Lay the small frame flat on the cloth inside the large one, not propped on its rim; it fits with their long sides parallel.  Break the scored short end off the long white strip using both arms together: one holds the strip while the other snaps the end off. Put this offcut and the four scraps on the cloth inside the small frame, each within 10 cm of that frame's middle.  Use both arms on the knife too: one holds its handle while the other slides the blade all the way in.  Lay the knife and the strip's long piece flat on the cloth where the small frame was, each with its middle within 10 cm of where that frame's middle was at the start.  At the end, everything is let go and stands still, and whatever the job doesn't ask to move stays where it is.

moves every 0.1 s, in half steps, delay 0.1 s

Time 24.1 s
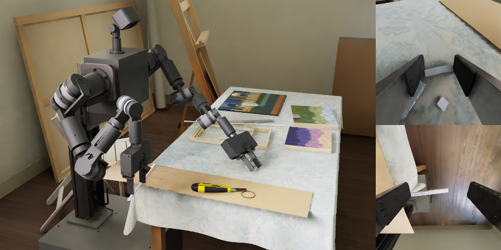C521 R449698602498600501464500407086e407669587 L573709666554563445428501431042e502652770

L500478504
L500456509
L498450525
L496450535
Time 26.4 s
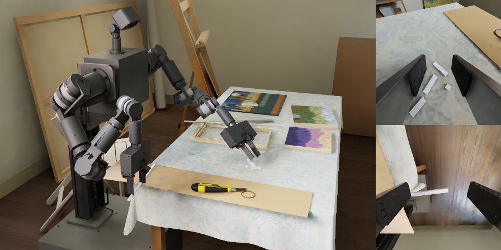C521 R449698602498600501464500407086e407669587 L573698672555564446430501429037e505654776

L510502478498486496500
L505508487499494498500
L500516496
L500516500
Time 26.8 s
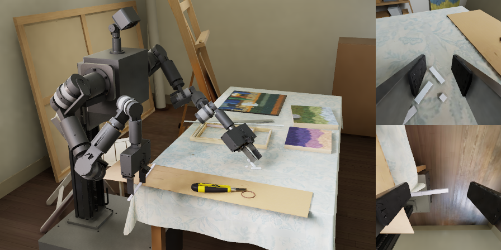C521 R449698602498600501464500407086e407669587 L574699668560562449435500424037e502653770

L500514500
L501514497
L501512497
L499510498
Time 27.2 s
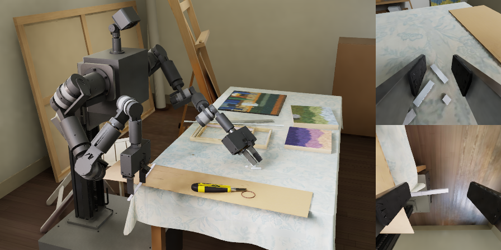C521 R449698602498600501464500407086e407669587 L575703668560562450436501424037e502653770

L500508500
L500508500
L500506500
L500506500
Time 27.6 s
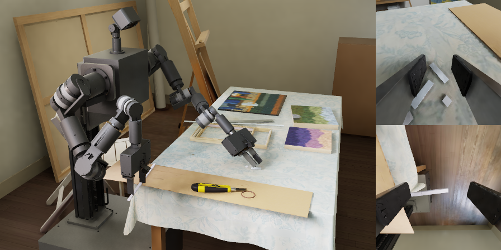C521 R449698602498600501464500407086e407669587 L575705668560562450436501424037e501653769

L499506498
L499506498
L500506500
L500506500
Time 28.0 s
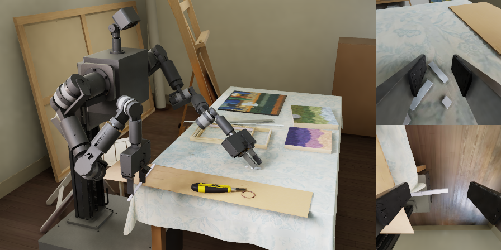C521 R449698602498600501464500407086e407669587 L575706668560562450436501424037e501653769

L500504500
L500504500
L500504500
L500504500
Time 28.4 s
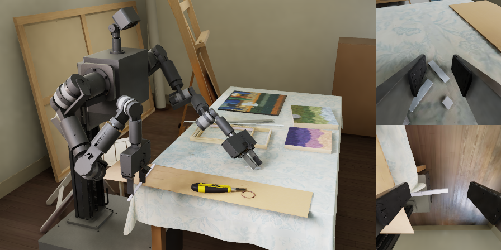C521 R449698602498600501464500407086e407669587 L575707668560562450436501424037e501653769

L500504500
L500504500
L500506500
L500506500
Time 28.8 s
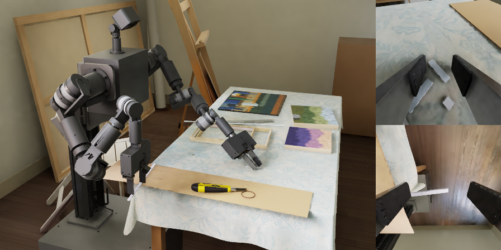C521 R449698602498600501464500407086e407669587 L575708668560562450436501424037e500653769

L499504498
hold
hold
hold
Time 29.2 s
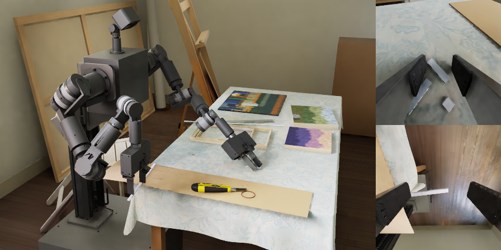C521 R449698602498600501464500407086e407669587 L575709668560562450435501424037e500653768

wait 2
L500500500499500498463
L500500500499500498463
L501502502500500500488
L500500500500500500491
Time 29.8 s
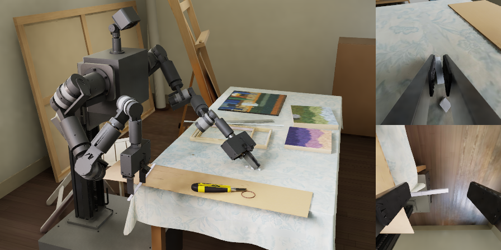C521 R449698602498600501464500407086e407669587 L574708667560561449435500424010e500654769

L500500500500500500491
L500500500500500500491
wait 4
L499472507
L499444516
L494430540
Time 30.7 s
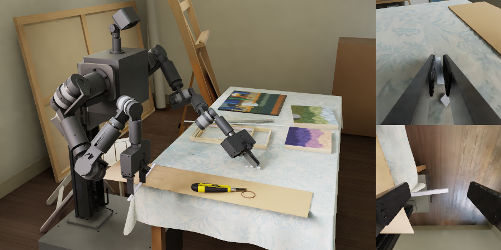C521 R449698602498600501464500407086e407669587 L574705668560561449435500424010e501655771

L491422561
L493430562
L494436555
L496466530e502510519
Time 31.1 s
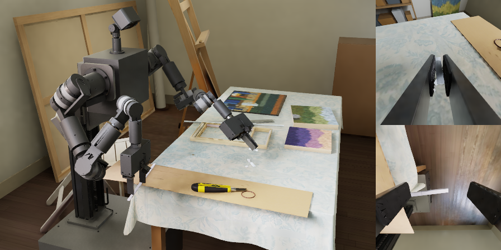C521 R449698602498600501464500407086e407669587 L572688680560561449435500424010e506658781

L502494508e494508501
hold
hold
hold
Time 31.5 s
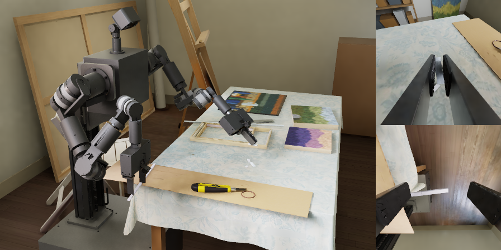C521 R449698602498600501464500407086e407669587 L572686683560562449436500424010e506659784

hold
L500506509501496502491e498504501
L504520533503484503491e493512503
L508536567507472506491e488520508
L506546596508460507491e482528513
L503548622507448506491e475534513
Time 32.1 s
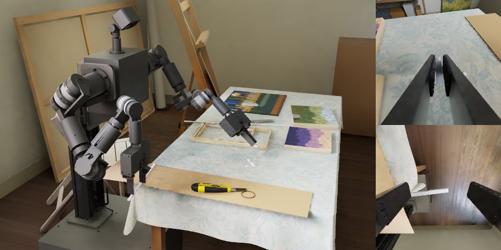C521 R449698602498600501464500407086e407669587 L573691693566565462449501414010e504662784

L497544642506440504491e472538515
L488536653505436502491e470538516
L478526655503434497491e468536517
L468516651501434493491e468534517
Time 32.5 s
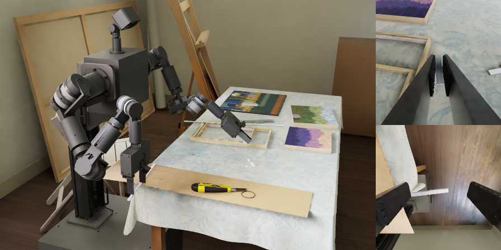C521 R449698602498600501464500407086e407669587 L572699725574567497494503400010e498670788

L459508637500440491491e470530516
L458500616498450490491e474524516
L465498586498462492491e481518511
L479500549500478496491e489510505
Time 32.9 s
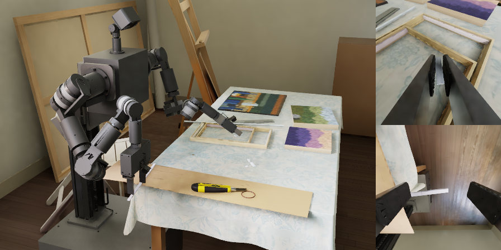C521 R449698602498600501464500407086e407669587 L564700752573562529536501407010e493676791

L492500517499492498491e496504502
hold
hold
hold
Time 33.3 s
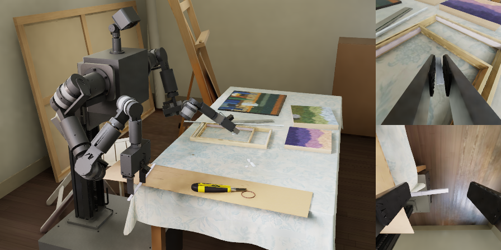C521 R449698602498600501464500407086e407669587 L562700756572561533542500409009e491677792

hold
L500506500
L500514500
L500514500
L500512500
L500512500
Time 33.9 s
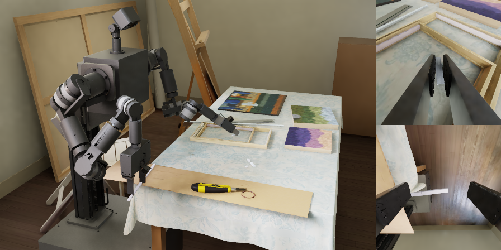C521 R449698602498600501464500407086e407669587 L562703756572562533542499409009e491678792

L500510500e485508496
L500508500e484508494
L499506498
L500506500
